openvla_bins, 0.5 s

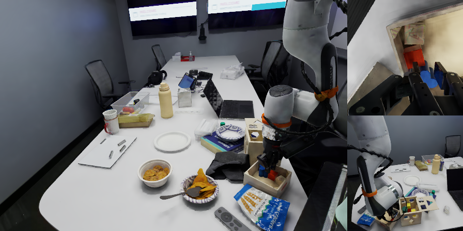R 394 216 802, 13 88 46, -89 31 -33, 27. Camera 626, -8 -90 -42

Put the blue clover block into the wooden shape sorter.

127 131 134 128 128 128 82
